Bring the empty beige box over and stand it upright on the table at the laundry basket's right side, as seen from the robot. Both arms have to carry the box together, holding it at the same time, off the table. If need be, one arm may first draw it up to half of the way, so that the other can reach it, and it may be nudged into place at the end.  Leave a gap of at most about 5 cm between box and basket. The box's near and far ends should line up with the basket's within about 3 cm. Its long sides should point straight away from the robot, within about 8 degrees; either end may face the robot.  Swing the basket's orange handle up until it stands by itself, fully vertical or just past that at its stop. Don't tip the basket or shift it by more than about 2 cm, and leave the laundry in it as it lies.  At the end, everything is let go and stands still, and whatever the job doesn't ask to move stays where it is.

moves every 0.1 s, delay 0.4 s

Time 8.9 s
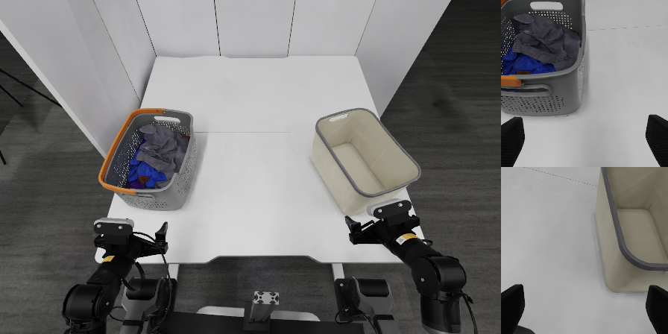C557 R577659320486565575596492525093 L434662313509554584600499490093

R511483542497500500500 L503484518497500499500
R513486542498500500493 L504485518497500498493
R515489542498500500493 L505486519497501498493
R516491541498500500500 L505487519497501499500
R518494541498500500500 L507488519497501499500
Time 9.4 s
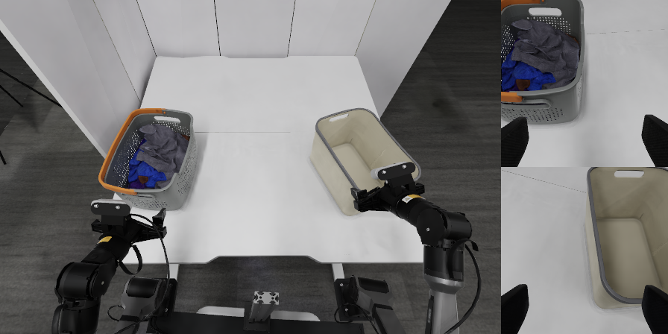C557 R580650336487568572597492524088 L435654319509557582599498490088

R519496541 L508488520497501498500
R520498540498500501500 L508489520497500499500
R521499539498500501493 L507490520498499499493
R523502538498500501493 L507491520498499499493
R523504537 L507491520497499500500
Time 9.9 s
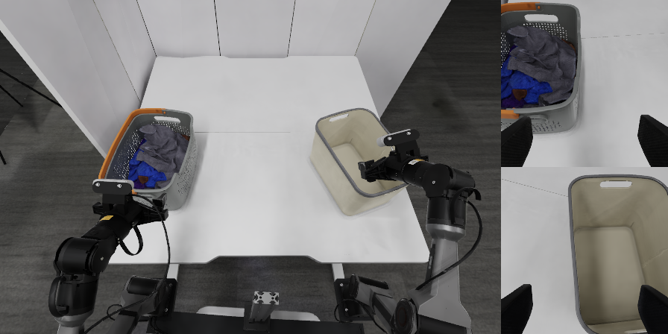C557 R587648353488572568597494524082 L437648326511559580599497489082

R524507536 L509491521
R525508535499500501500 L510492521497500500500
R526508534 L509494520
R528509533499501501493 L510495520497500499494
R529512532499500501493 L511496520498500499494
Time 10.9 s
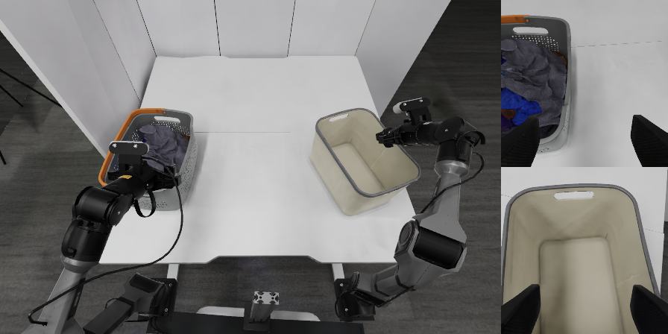C557 R609655382487576564597497523070 L444641343512564576599495488070

R530518522500501501494 L514499519498500500493
R527516520 L512500517
R521512515 L509499513
R517509512 L508500511
R515507510501500501500 L508500509
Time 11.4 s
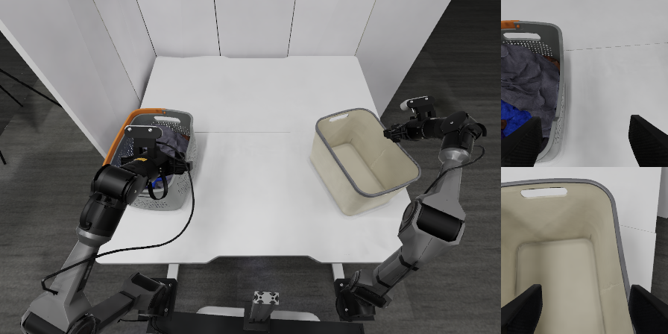C557 R621664392487577562597499522066 L450640351512566574599496488065

R514506509 L507500508499500500500
R512505507 L506499507
R509504505 L506499506
R508503504 L505501505
R507503504 L505501505
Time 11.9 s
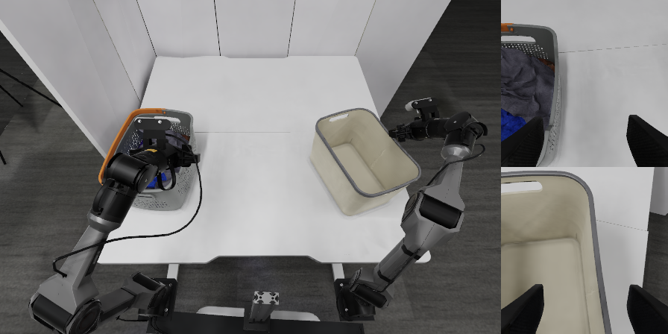C557 R629670398487578561598500521065 L453640356512567573599496488064

R507503504 L504501505
R507503504 L504501504
R505501503 L503501503
R504499502 L503501502
R503498501 L502500502
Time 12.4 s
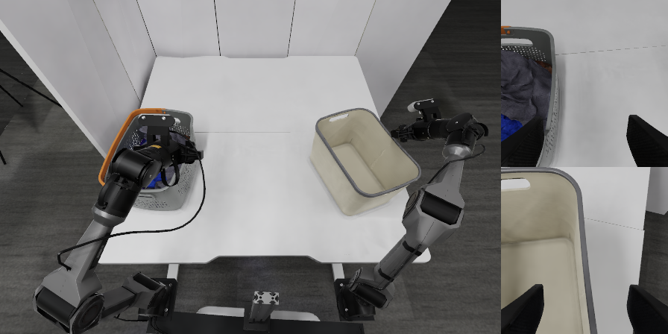C557 R632673399486578561598500521065 L455640358512567573599496488064

R502497501 L502500502
R501497501 L502500501
R501498501 L502501501
hold
hold
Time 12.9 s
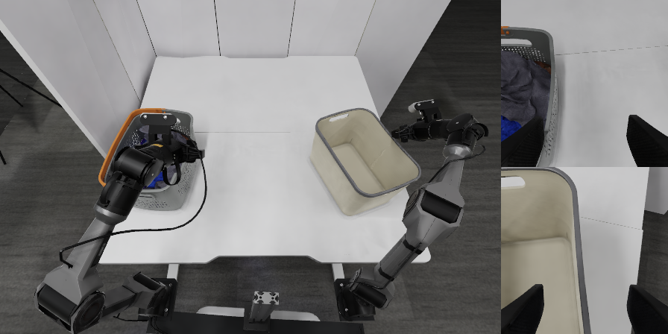C557 R633674400486578561598500521065 L455640358512567573599496488064

hold
hold
hold
R498514504500497500489
R496525507500494500489
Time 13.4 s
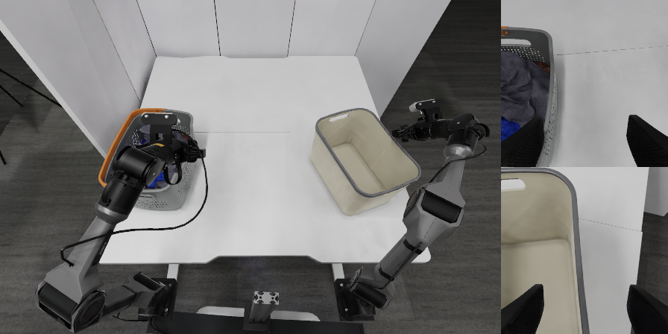C557 R633674400486577562598501521065 L456640359512567573599496488064

R496531509500492500495
R497529509500494500500
R498524508500496500493
R498519507500497500493
R498516506500497500500
R497514505
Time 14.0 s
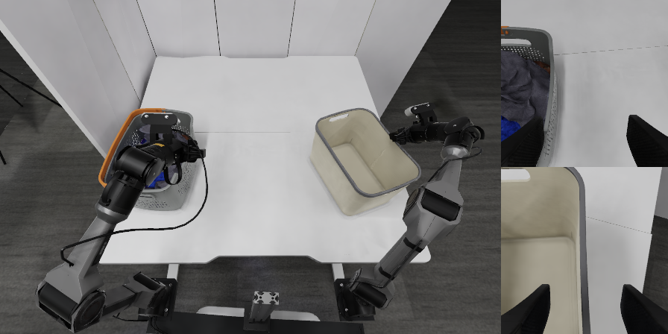C557 R632680402481577561596501528054 L456640359512567573599496488064

R497513505500498500500
R498511504
R498511504500499500492
R498511504500499500492
R498511504
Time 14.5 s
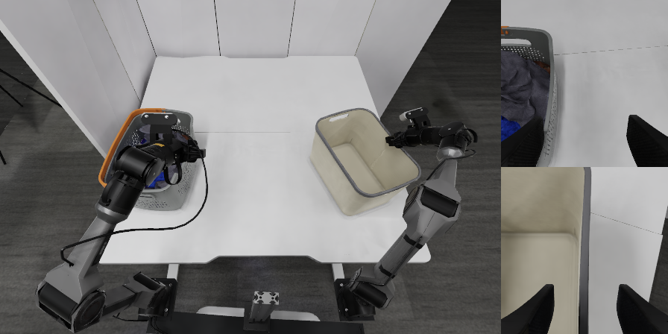C557 R632686404478577560594501533048 L456640359512567573599496488064

R497509503500500500460
R497506502500500500460
R497504502500500500475
R498503502500500499495
R499503501500499498495
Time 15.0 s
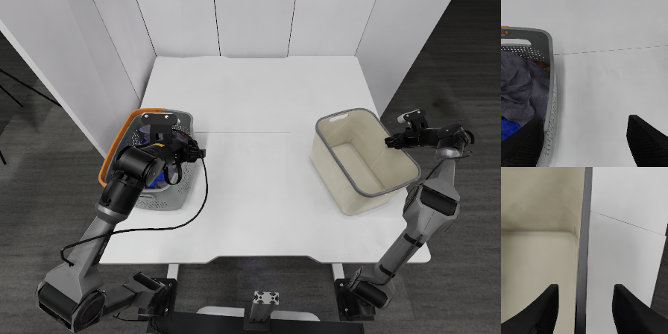C557 R632690405477577559594501535033 L456640359512567573599496488064

R499503501500499498495
R499503501
R499503501
R499502501
R499503501
R499502501
R499502501
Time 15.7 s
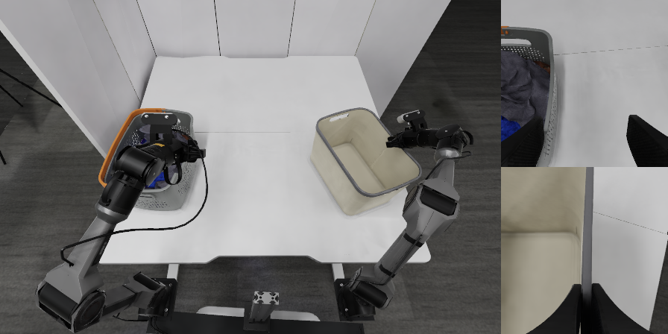C557 R631690405476577559594503533006 L456640359512567573599496488064

R499502501
hold
hold
hold
hold
R494501497500501499495 L510499511
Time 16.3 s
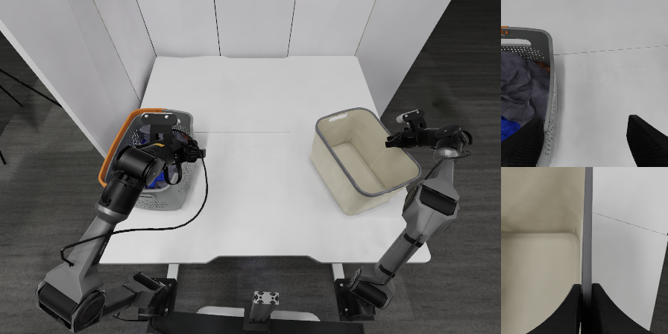C557 R631690405477577560594503533006 L456640359512567573599496488064

R488502495500504499495 L520499522499501500500
R481502493500506500495 L528502528
R476503491499508502495 L531505529
R474503490498510503495 L531506528499500500500
R471503489498511503494 L532507527499500500500
R469502487498512503494 L533509526
R468502487498513503494 L533510524499501501500
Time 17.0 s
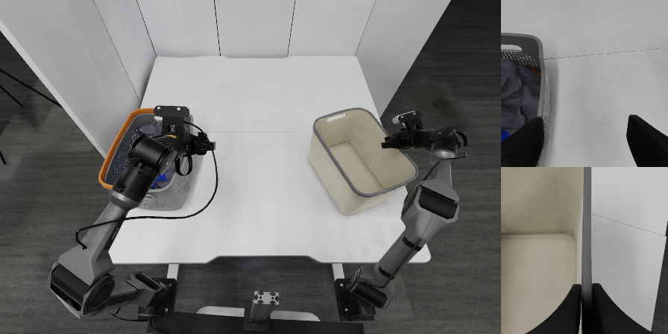C557 R628690404481576562595499530006 L463641365512568572599496487064

R468502486498513504494 L534512522
R469502486498513504494 L534513520
R469502486498513504494 L534514519
R470502486498513504494 L535515517
R471502486498513504494 L535515516500500500500
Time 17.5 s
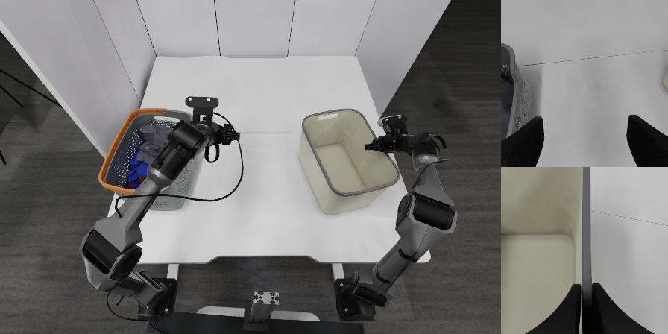C557 R615690401490576564598499517007 L478645376512570570599497486064

R472503486498512504494 L535516515
R474504486498512504494 L535517513500501501500
R475504487498511504494 L535519511
R477504487497511504494 L534520510
R478504487497511504494 L534521508
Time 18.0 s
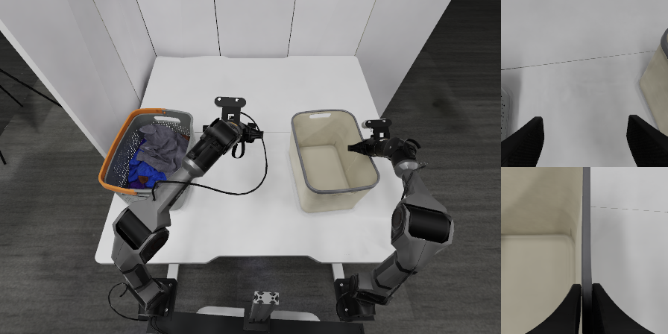C557 R603690397499576566600499503007 L493653384512571570599497485064

R479505486497511504494 L532520507
R483505487497511504495 L528518505501500501500
R488505488497510504495 L521514504
R492505489496509503495 L516511502
R495504489496509503495 L513508501
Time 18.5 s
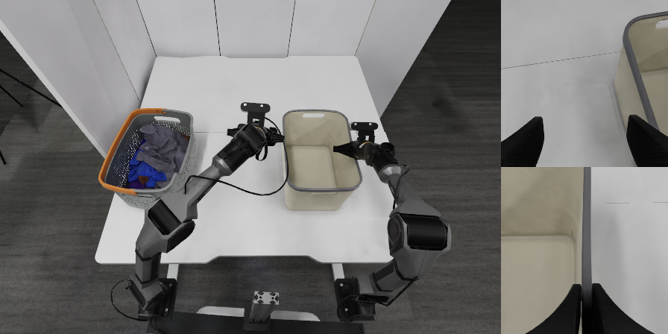C557 R592690394505575566600499494006 L509663388512571569599499484064

R497505489496508503495 L511506501
R500505490496508502495 L509505501
R501505490496508502495 L507504501
R502505490496508502495 L506503500
R502505490496508502495 L506502500
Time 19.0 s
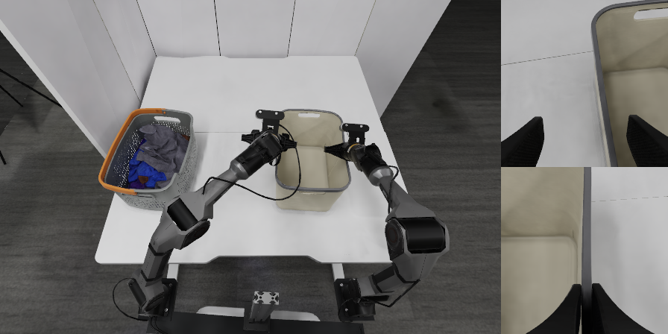C557 R585689393508575566599500488006 L518670389512571569599500484064

R502506490496507502495 L506502500
R503506491496507503495 L505502500501501500500
R504506491496507502495 L503501500
R505506491496507502495
R505506492496507502495 L501498501
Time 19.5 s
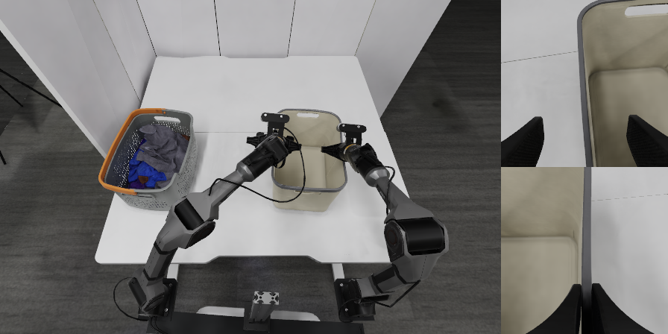C557 R583689392510574566599500486006 L521673389512571569599500484064

R506506492496506502495
R507506492496506502495
R506505493496505502495
R506504494497505501495
R506503495497504500495
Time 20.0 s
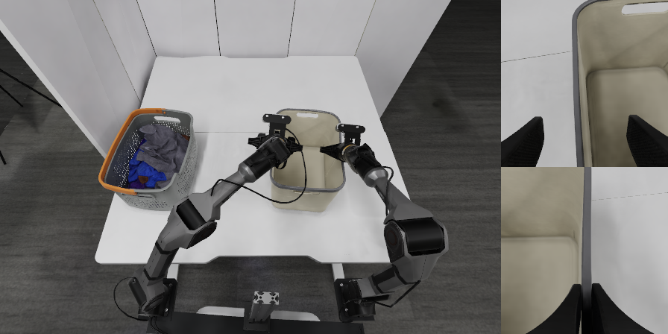C557 R582689392510574566599500485006 L522673388511571569599500483064

R505502496498503500495
R505501498
R504501498
R504501499
R503501499
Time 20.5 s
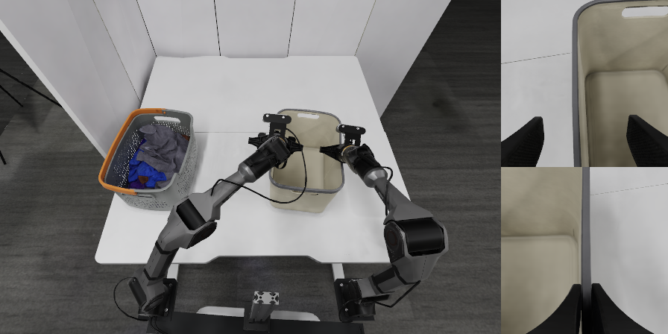C557 R582690390510576564598503481006 L523673389512570570599500483064

R503501499
R503501499
R503501500
R502501500
R502500500
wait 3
L498513504500499500490
L496524507500498500489
L495529509500498500495
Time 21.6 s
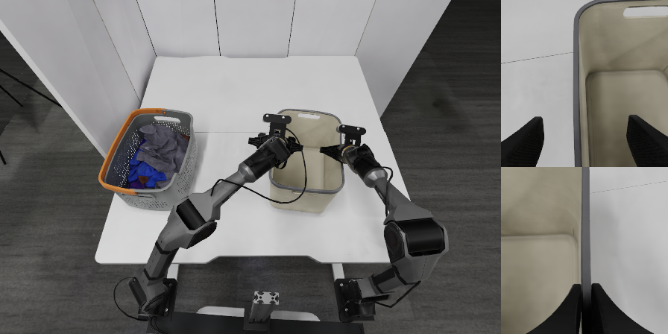C557 R582690390511576564598503480006 L523673389512571570599500483064

L495522509
L496515510500497498493
L497512509500497498493
L498513508
L498515507
L498516506
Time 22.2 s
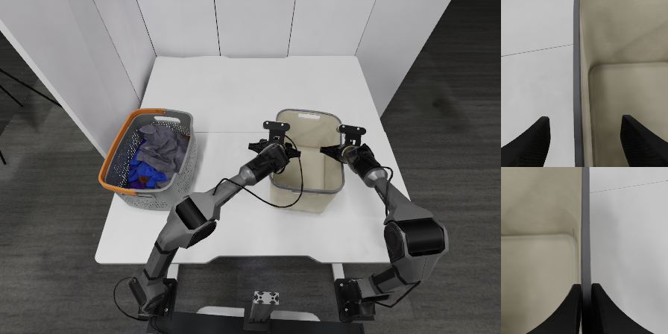C557 R582690390511576564598502480006 L522683390511571569599502483052

L497513506
L497512506500498500492
L498512506500498500492
L498512506
L498510505499498500460
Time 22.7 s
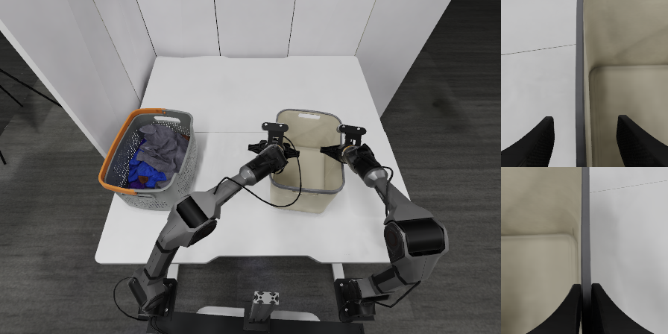C557 R582690390511576564598502480006 L522686392511571570599500484048

L497508504499499500460
L497506503499499500476
L498504502499499499495
R498500500 L498504501499500501495
R498500500 L498504501499500501495
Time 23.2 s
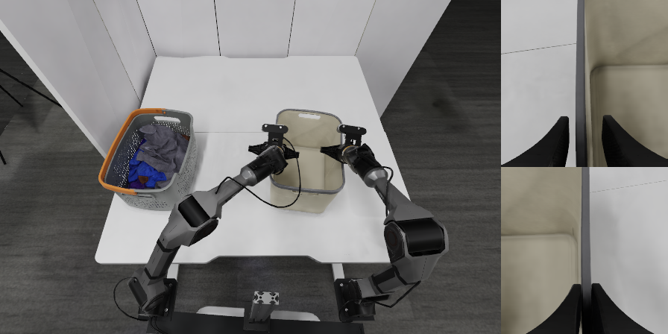C557 R583690390511576564598502480006 L522689393510570570599501485015

R498500500 L498504501
R498500500 L498504501
R498500500 L498504501
L498503501
L498503501
L498503501
L498503501
L498503500
L498503500
L498503500
L499503500
L499502500
L499502500
L499502500
L499502500
L499502500
L499502500
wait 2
R499492500 L499492500
R499483500 L498483500
R494473500 L493473499
R489463501 L487464498
R489467502 L488468499
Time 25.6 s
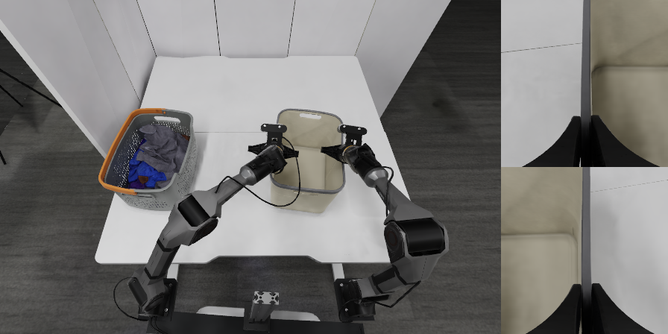C557 R583690390512576563598502480006 L522689394511570570599498486006

R491473504504498502495 L490471500504500501495
R493477506506499503495 L493473503506500502495
R495478507506499502495 L494474504507500501495
R495477508507499502495 L494474504507501501495
R495477508507499502495 L495474504507501501495
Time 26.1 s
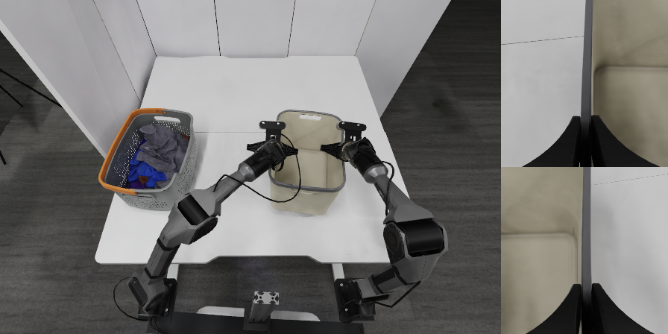C557 R582687388514580558598498479006 L521687393511574566599497487006

R496480507506499502495 L495477503506501501495
R498485504505500502495 L497482503505501501495
R500490503503500501495 L499488502503501501495
R500495502 L501494501
R501498501 L501497500
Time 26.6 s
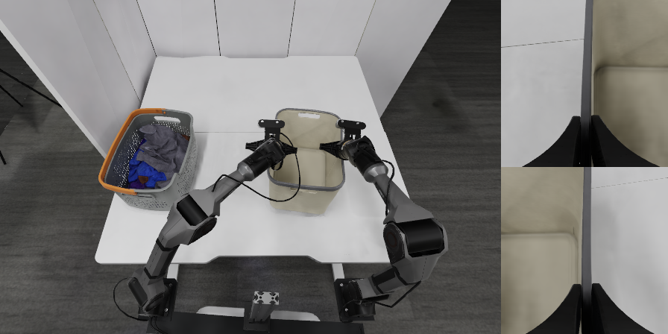C557 R581684389513579560598499480006 L520684393510573567599498488006

hold
hold
hold
R492500501 L492500499
R482501501 L483501499
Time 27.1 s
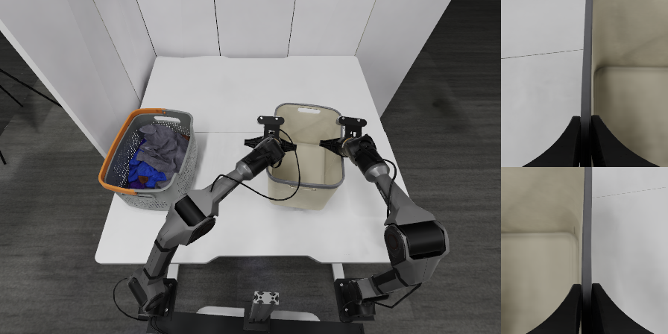C557 R580681389512578562598501481006 L519681394510571570599499487006

R469500502500499501495 L470502499500499500495
R462500504 L461503499
R465501505 L464503500
R464502504500499499495 L463504500499498499495
R461502503 L462505500
R459502503 L458505500499498499495
R470502502 L469505499
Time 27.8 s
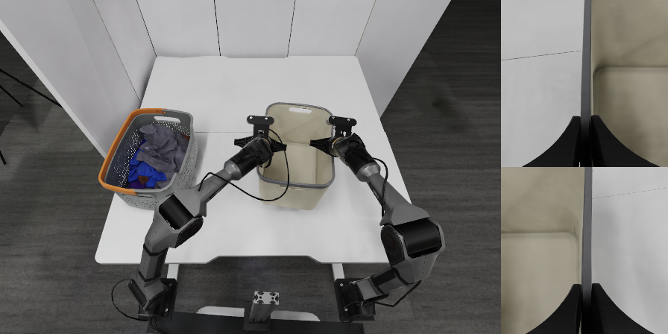C557 R570681390510578562598502482006 L509680393509571570599500487006

R470503502499499499495 L469506498499498499495
R466503502 L466508498498497498495
R460503502 L460509498498497498495
R471503500 L470507499498498498495
R470503500500500498495 L470507498498498498495
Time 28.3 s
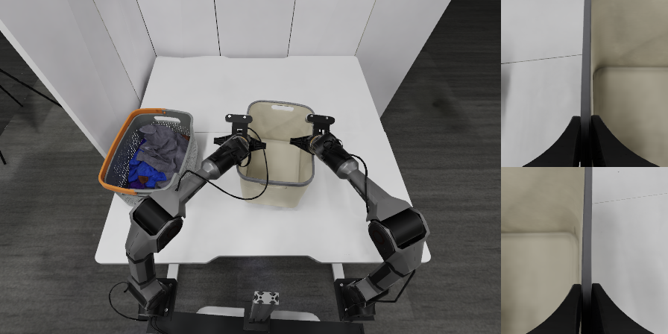C557 R554680392508577563599503484006 L493679394507570571599501489006

R466503500 L466508498498498498495
R460503501499499498495 L459508498498497498495
R470503500 L470507498498498498495
R471504499 L470508497498498498495
R467504499499499498495 L466509497498498497495
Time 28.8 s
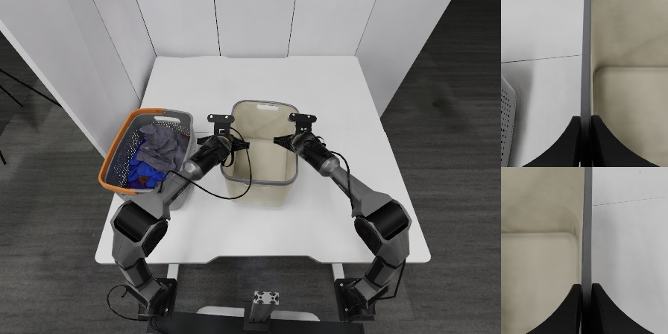C557 R540680393507577564599503486006 L479679394506570571600501491006

R460504500 L460509498498497497495
R471504500 L471508499499498498495
R475507499 L475511499499498497495
R478511499500500497495 L477515498499498497495
R478512499 L477516499499498497495
